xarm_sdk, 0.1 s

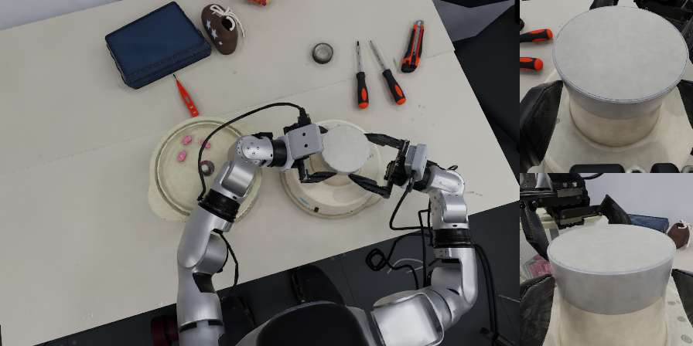R 275 -220 150, 62 79 3, 79 -62 0, 83. L 302 -159 154, -13 -90 -42, -99 14 -1, 83. Camera 138 30 831, 24 -7 -97, -30 -95 0
right.set_servo_cartesian([275.5, -220.4, 149.7, -5.5, -88.4, -122.6])
right.set_gripper_position(845)
left.set_servo_cartesian([302.1, -159.0, 154.1, -179.0, -65.4, -99.0])
left.set_gripper_position(841)

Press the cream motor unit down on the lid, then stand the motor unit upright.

right.set_servo_cartesian([276.7, -215.2, 146.7, -19.4, -89.0, -108.3])
right.set_gripper_position(848)
left.set_servo_cartesian([296.4, -164.5, 152.0, -178.8, -65.7, -100.1])
left.set_gripper_position(847)
